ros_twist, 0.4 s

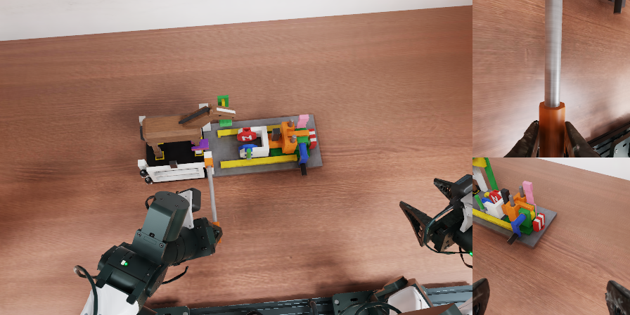R 192 -302 219, 79 42 -45, 46 -89 0, 78. L 169 87 127, 27 -56 -78, 4 -80 59, 14. Camera 49 61 910, 33 -4 -94, -8 -100 1

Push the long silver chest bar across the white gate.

right_twist: {linear: {x: 0.000, y: 0.000, z: 0.000}, angular: {x: 0.00, y: 0.00, z: 0.00}}
right_gripper: {position: 0.079}
left_twist: {linear: {x: 0.066, y: 0.004, z: -0.004}, angular: {x: 0.00, y: 0.00, z: 0.00}}
left_gripper: {position: 0.000}
